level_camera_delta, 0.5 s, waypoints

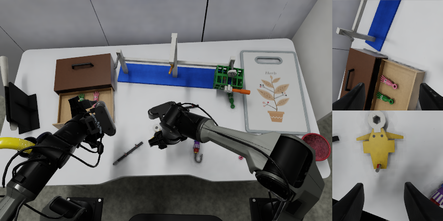R -24 755 223, -15 98 9, 91 10 40, 43. L -228 626 266, 14 72 67, 31 62 -73, 60. Camera 844, -4 92 40, 100 4 0

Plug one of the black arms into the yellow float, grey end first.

R485518502508495491501 L441499465492417424501
